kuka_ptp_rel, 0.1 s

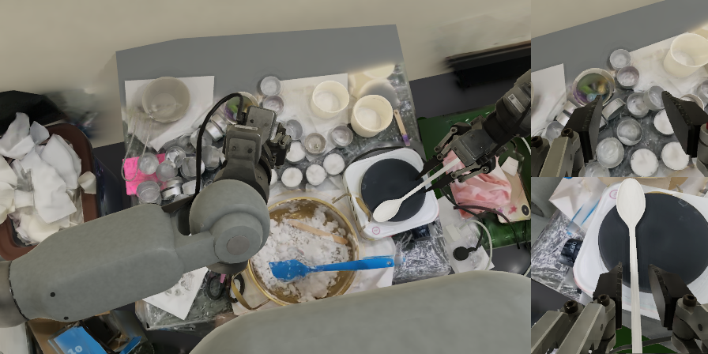R joints -33 25 -28 79 19 27 -76, 289 -267 79, -28 63 -73, 91 41 0, 25. L joints 24 -55 53 -119 -84 20 -68, 413 -13 143, 61 -23 -76, -35 -94 0, 49. Camera 104 35 1059, 24 -4 -97, -17 -99 0

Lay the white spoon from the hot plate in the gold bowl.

R: PTP_REL {A1 0.02, A2 0.02, A3 -0.43, A4 0.03, A5 -0.10, A6 0.03, A7 0.48}
R: GRIP(24.2)
L: GRIP(50.1)
